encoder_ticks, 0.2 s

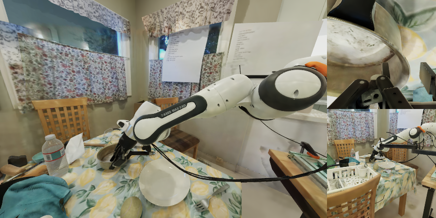R joints -5 89 28 -40 -6 153 -51, 870 152 48, 44 36 -82, -72 69 -8, 42. Camera 497 429 434, 38 -89 -26, -91 -41 4
1994,3058,2367,1593,1975,3789,1469,42

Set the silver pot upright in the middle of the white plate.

2011,3093,2358,1653,2015,3779,1440,2
